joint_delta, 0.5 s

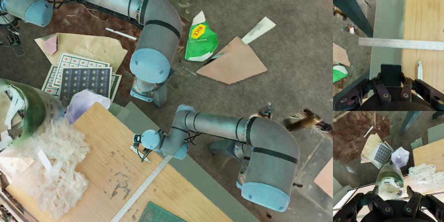R joints 22 -100 95 -102 -75 -45, 370 -709 1185, 35 -17 -92, 35 94 -4, 88. L joints 21 -73 120 -137 -89 20, 304 -74 800, 1 1 -100, 100 4 1, 64. Camera 285 -5 1968, -13 -11 -99, -65 76 0

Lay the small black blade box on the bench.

R500500500500500500499 L502483496520495502523
